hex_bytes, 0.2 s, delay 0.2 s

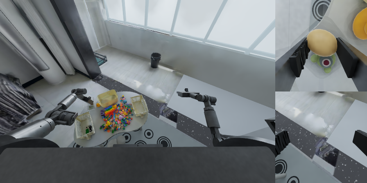R 489 806 654, -3 67 74, 100 3 1, 96. L -579 982 626, 10 98 19, 90 -1 -43, 37. Base. Camera 1029, 0 77 64, 100 0 0

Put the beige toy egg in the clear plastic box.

8008008008008008000008098057F9801804808802800800800
